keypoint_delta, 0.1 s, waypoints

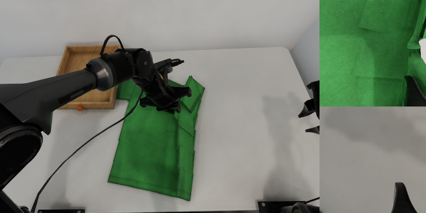R 343 452 205, 3 98 19, 24 18 -96, 31. L 24 518 285, 42 91 1, 91 -42 -3, 12. Camera 621, -3 87 49, 100 4 0

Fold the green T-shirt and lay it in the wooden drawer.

R500501500499499504502500495 L492491510496500525518491525
